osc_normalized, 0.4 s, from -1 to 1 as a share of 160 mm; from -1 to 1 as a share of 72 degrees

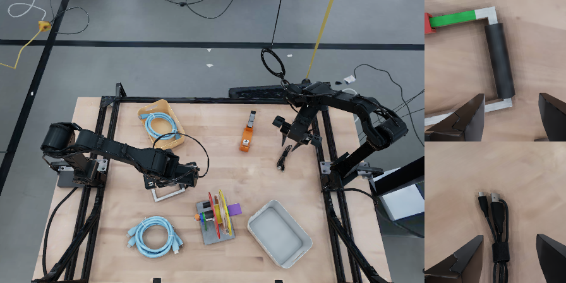R 119 -280 88, -46 27 -84, 51 86 0, 36. L -13 133 90, 20 -12 -97, 20 -97 16, 38. Camera -301 6 1029, 42 0 -91, 1 -100 0

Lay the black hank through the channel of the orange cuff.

[0.147, -0.096, -0.044, -0.004, -0.008, 0.064, 0.09, 0.091, 0.011, -0.036, 0.043, 0.085, 0.088, 0.05]
